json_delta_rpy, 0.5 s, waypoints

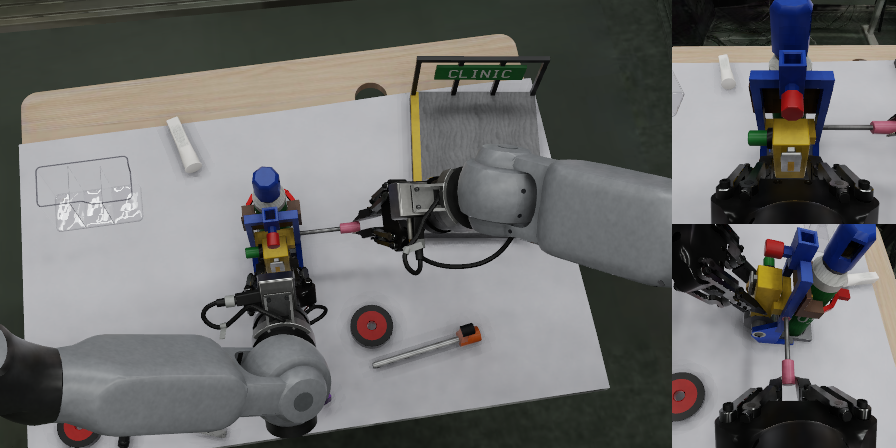R 535 -62 87, 23 49 -84, 97 -2 25, 14. L 508 53 68, 70 -2 -71, -2 -100 0, 33. Camera 107 29 1270, 35 -5 -94, -14 -99 0

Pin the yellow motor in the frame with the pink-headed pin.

{"right": {"position": {"x": 0.0, "y": 16.5, "z": 0.0}, "rotation": {"roll": 0.1, "pitch": 0.0, "yaw": 0.0}, "grip": 0.00}, "left": {"rotation": {"roll": 0.0, "pitch": 0.0, "yaw": 0.1}, "grip": 0.00}}
